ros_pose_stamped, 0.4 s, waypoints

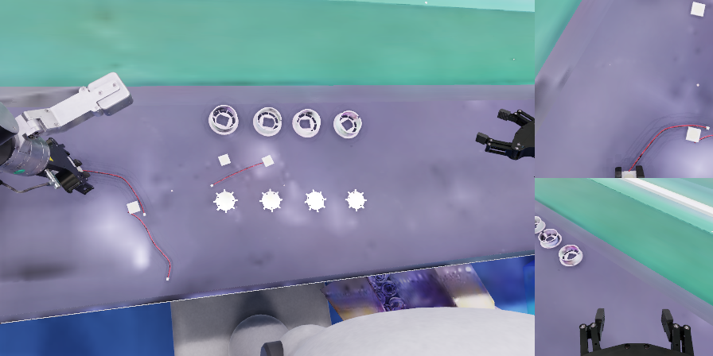R 371 -382 136, 66 49 -57, 60 -80 0, 69. L 348 361 39, 11 -19 -98, -85 -52 1, 17. Camera 158 191 707, 23 -22 -95, -10 -98 20
right_pose: {position: {x: 0.3710, y: -0.3824, z: 0.1363}, orientation: {x: -0.841, y: -0.282, z: -0.439, w: 0.144}}
right_gripper: {position: 0.0686}
left_pose: {position: {x: 0.3483, y: 0.3605, z: 0.0389}, orientation: {x: 0.868, y: -0.485, z: 0.094, w: 0.057}}
left_gripper: {position: 0.0171}

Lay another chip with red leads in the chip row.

right_pose: {position: {x: 0.3714, y: -0.3818, z: 0.1367}, orientation: {x: -0.841, y: -0.282, z: -0.438, w: 0.144}}
right_gripper: {position: 0.0694}
left_pose: {position: {x: 0.3482, y: 0.2600, z: 0.0689}, orientation: {x: 0.865, y: -0.487, z: 0.105, w: 0.062}}
left_gripper: {position: 0.0149}
